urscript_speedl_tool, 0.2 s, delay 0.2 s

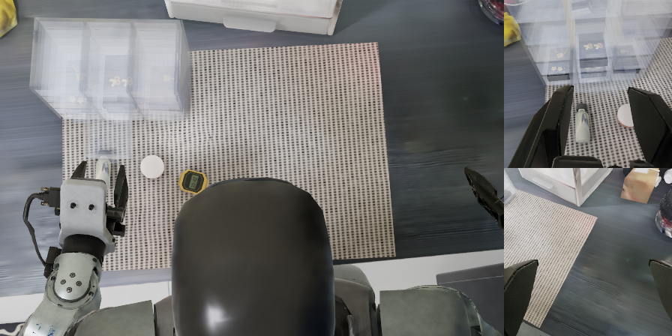R 277 801 160, -39 58 72, 89 4 46, 82. L -186 922 166, 8 44 90, 99 6 -12, 41. Camera 1043, 0 98 18, 100 0 0

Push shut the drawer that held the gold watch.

speedl(in_tool([0.000, 0.000, 0.000, 0.00, 0.00, 0.00]), a=5) # right
rq_move(0) # right
speedl(in_tool([0.025, 0.000, 0.053, 0.09, 0.02, -0.15]), a=5) # left
rq_move(124) # left
